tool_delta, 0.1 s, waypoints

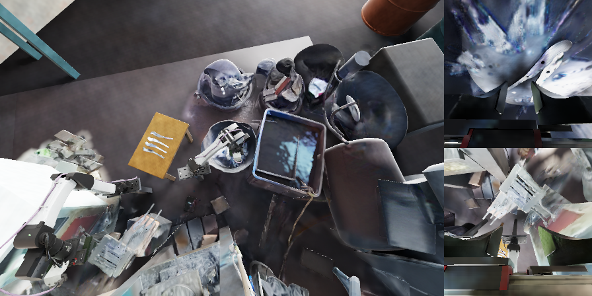R -599 889 -204, 11 88 -46, -97 0 -23, 87. L 111 1453 406, -1 99 -15, -99 -3 -16, 56. Camera 1477, 1 96 27, 100 -1 0

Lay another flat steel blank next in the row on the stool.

R500500500500500500501 L498498505502499500498
